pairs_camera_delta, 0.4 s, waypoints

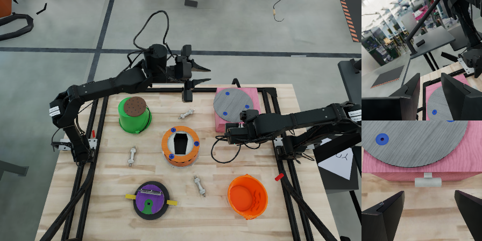R 272 39 839, 3 -6 100, 100 1 -3, 59. L 93 -157 676, 99 -3 15, 3 100 3, 25. Camera 919, -2 -44 -90

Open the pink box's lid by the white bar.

R: grip=+1 | L: position x=+46 y=+30 z=+115 rotation rx=+28.5 ry=+0.5 rz=+0.4 grip=+1
